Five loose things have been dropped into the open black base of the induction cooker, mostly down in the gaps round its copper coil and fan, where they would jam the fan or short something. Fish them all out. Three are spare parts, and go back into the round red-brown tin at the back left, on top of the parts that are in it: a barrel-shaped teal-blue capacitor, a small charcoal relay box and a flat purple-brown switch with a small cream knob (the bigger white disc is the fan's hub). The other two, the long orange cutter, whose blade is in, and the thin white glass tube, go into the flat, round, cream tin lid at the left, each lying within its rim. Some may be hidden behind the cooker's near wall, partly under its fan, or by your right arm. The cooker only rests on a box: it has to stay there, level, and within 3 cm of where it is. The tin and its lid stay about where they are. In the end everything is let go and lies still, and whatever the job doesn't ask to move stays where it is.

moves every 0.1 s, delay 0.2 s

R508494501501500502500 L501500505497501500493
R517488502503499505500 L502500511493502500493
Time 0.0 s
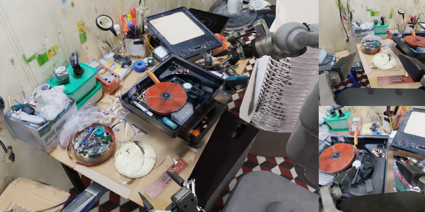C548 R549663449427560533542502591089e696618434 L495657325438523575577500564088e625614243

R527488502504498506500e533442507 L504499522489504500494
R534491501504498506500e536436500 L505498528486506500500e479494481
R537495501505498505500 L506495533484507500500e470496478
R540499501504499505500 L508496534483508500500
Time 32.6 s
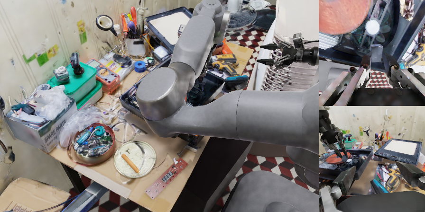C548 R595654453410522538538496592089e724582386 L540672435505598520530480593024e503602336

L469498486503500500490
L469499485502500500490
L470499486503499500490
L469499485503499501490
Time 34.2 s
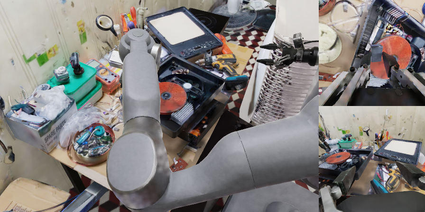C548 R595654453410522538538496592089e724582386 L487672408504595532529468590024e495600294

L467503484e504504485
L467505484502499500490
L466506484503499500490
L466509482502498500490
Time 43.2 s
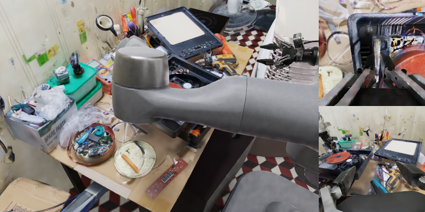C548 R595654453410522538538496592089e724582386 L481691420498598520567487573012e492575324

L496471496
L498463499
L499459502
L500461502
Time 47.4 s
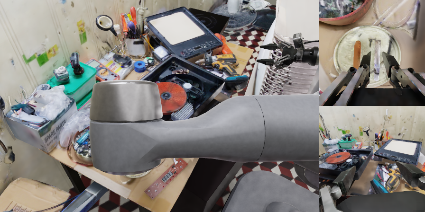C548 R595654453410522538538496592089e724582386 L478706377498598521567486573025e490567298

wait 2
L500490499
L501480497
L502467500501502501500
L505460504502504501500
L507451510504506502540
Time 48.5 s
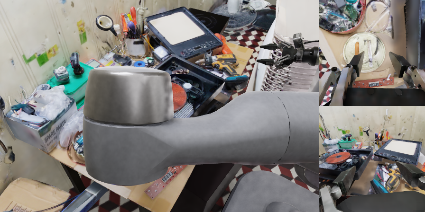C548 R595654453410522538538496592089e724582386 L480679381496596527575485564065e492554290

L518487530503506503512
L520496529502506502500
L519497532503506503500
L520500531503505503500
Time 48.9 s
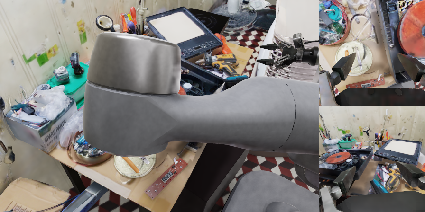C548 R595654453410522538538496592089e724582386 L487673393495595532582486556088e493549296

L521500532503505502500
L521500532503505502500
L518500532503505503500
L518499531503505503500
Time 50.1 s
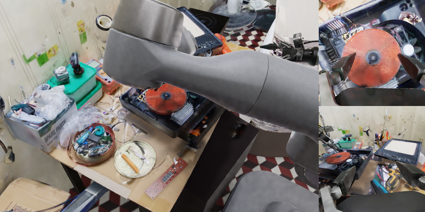C548 R595654453410522538538496592089e724582386 L509673430491589544593492536088e494555325

L518499532503504503500
L516499533503504504500e503523519
L517499532503505503500e503527516
L512500520
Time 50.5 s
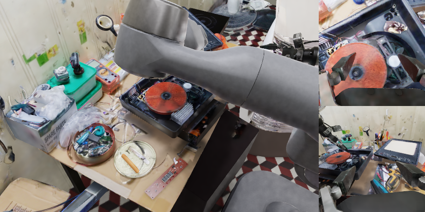C548 R595654453410522538538496592089e724582386 L517673443489587548596496529088e496560334

L510500517502502501500
L509501519501502502500
L512501520502502502500e504519511
L505499512e500519502
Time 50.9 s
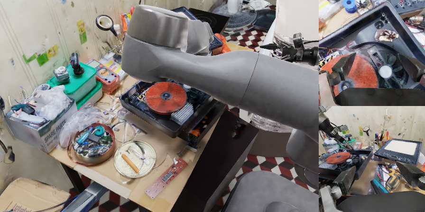C548 R595654453410522538538496592089e724582386 L521673450490586550597497526088e497565338

L506503508501501500500
L504503509
L505505509501502501500
L504505507e501515501
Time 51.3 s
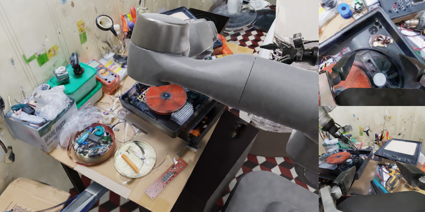C548 R595654453410522538538496592089e724582386 L524674456489585552597498523088e499571342

L503504505e500516500
L504503506501500500500
L502502507
L504503506501501501500
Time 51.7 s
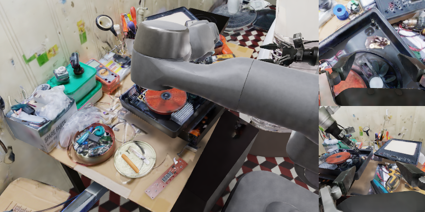C548 R595654453410522538538496592089e724582386 L525676458489584553598500521088e500575343

L501502503
Le499507498
Le499506497
hold
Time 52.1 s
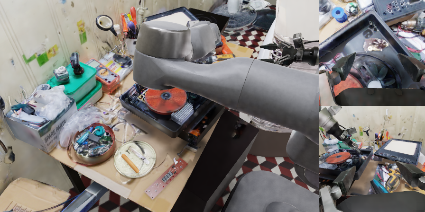C548 R595654453410522538538496592089e724582386 L527677459488584554598501520088e500576344

hold
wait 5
L499508504501500498500
L499516507503500497500
L497522509502499498500
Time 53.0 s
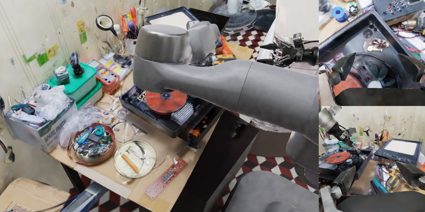C548 R595654453410522538538496592089e724582386 L526677460489583554598500520088e500578344

L498523509e506525504
L499515509e505522502
L501513508
L501511509
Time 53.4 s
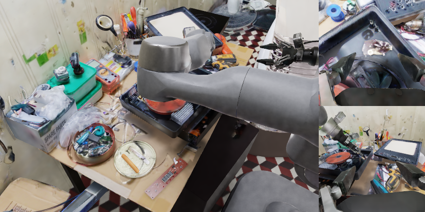C548 R595654453410522538538496592089e724582386 L525685464490583556598497521088e502585345

L500510507
L499507504
L500506503e502511499
L501507504e503512499
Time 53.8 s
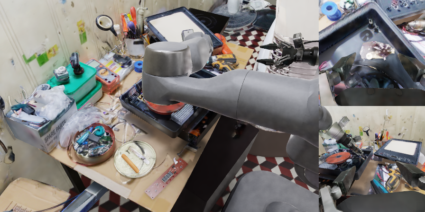C548 R595654453410522538538496592089e724582386 L525688466490582556598497521088e504589347

L502507503
L501505504
L502505505
L501505504
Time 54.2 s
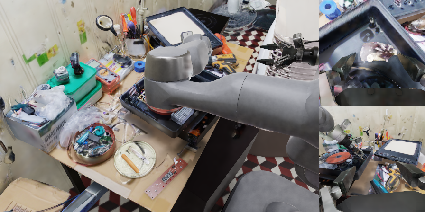C548 R595654453410522538538496592089e724582386 L524691468490582556598497521088e505592347

L501503501
L501502500
L502501500
L502501500
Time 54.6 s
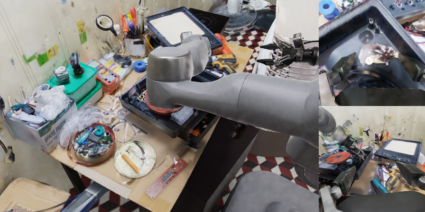C548 R595654453410522538538496592089e724582386 L525692469491583556598497521088e505593348

L502501500
L502501500
L502501500
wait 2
L501500500501500500460
L501500500501500500460
L501501499500500499460
L500501499500500500460
L499495497500500500460
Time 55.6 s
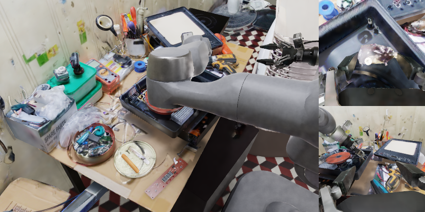C548 R595654453410522538538496592089e724582386 L525692469491582557598497521077e505593348

L497489495500500500460
L495482495
L496477498
L499469500
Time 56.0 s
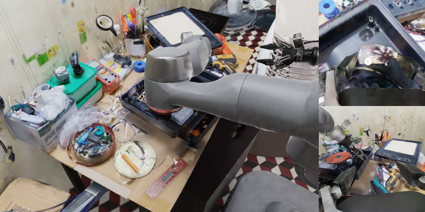C548 R595654453410522538538496592089e724582386 L524690467491582556598497521077e504591346

L500463502e493487493
L499463503e494487494
L500468503
L500481502
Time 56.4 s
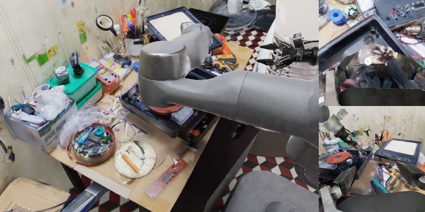C548 R595654453410522538538496592089e724582386 L523679466491583556598497521077e502587344

L500491502
L499498501
L499498501
L499498501
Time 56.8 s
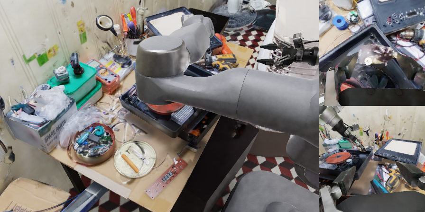C548 R595654453410522538538496592089e724582386 L524673467491582556598497521077e500584342

L499498501
L499499501
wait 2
L493500493
L487500485500501500490
L480500478499502500490
L480501474499503500490
L477502473499502501490
L479503473498502501490e491481479
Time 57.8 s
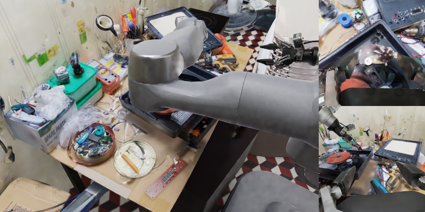C548 R595654453410522538538496592089e724582386 L516672459492582557598496519077e497581335

L480502474498503500490e492479480
L477500474
L475502472499502501490
L479502472499503501490
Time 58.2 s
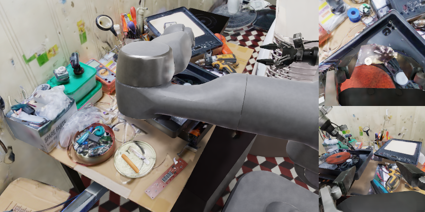C548 R595654453410522538538496592089e724582386 L506672449493583556599497516077e493575326

L478502473e496481480
L478502473499502500490e497479483
L477502473498502501490
L475502472498502501490
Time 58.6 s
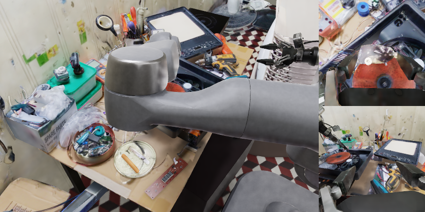C548 R595654453410522538538496592089e724582386 L498673439495583555599497513077e491570316

L478502473
L477502472499502500490
L478502473e500487483
L476501474499502500490e501486485
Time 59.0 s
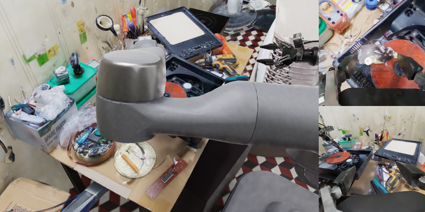C548 R595654453410522538538496592089e724582386 L488673428496584554599498510077e490566308

L474501473
L473502473499501501490
L475502473499502501490
L475501473
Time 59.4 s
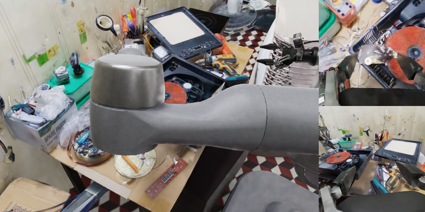C548 R595654453410522538538496592089e724582386 L479673418498584554600498507077e490562301

L474501473499501501490
L475502473
L474501474499502500490
L474501473
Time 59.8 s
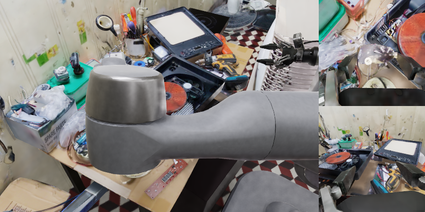C548 R595654453410522538538496592089e724582386 L470673408498585553600499504077e491561294

L472502473499501501490
L474504472
L474506473499501501490
L474508473499502501490
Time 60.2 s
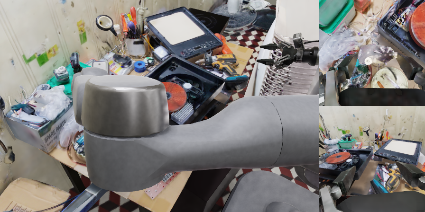C548 R595654453410522538538496592089e724582386 L460673397500585552600499501077e491560289

L475512474499502500490
L476517474498501500490
L478522475498501500490
L480524477499502500490e499519498
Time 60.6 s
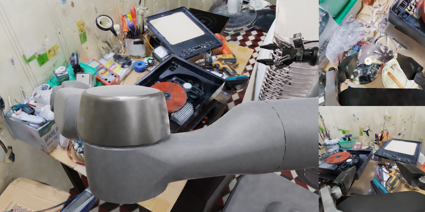C548 R595654453410522538538496592089e724582386 L452676389501585552600500498077e492561287

L482528479e498522500
L483527482499501500490
L490517489
L492516492
